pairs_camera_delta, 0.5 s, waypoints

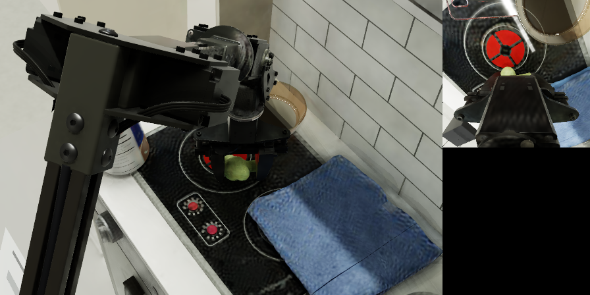R 21 21 680, -1 65 76, 100 -2 4, 38. Camera 569, 0 -62 -78

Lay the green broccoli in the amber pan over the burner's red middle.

position x=-4 y=-22 z=-10 rotation rx=+0.8 ry=-0.1 rz=+0.1 grip=-38
